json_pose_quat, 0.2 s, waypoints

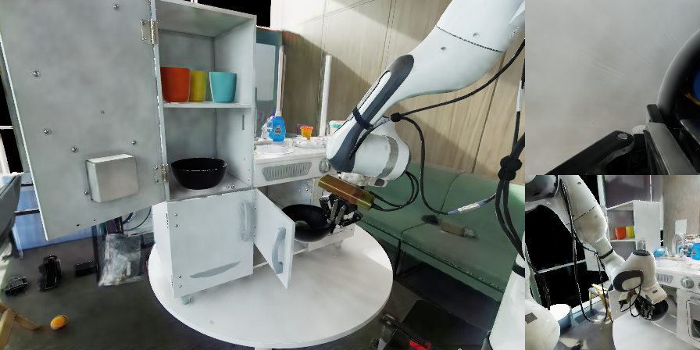R 439 -150 257, 23 5 -97, 94 23 24, 5. Camera 55 485 629, 71 -64 -29, -67 -75 3
{"arm": {"position": [0.439, -0.150, 0.257], "rotation": [0.075, 0.612, 0.782, 0.092], "gripper": 0.005}}

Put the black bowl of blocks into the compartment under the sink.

{"arm": {"position": [0.490, -0.161, 0.245], "rotation": [0.067, 0.612, 0.783, 0.090], "gripper": 0.000}}
